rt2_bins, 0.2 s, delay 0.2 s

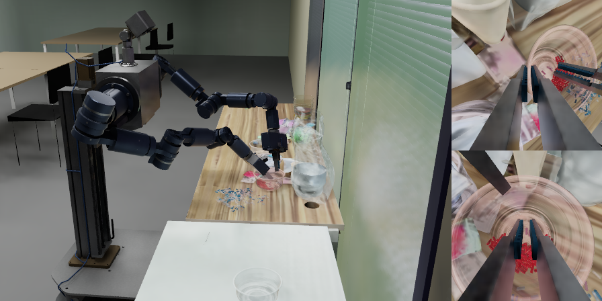R 565 102 50, 59 34 -73, 50 -87 0, 9. L 600 164 65, 13 -43 -89, -50 -81 32, 5. Camera 573 -1774 854, -10 93 -34, 99 11 0

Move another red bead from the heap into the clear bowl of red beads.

0 128 128 129 128 128 128 205 128 128 128 128 128 128 253
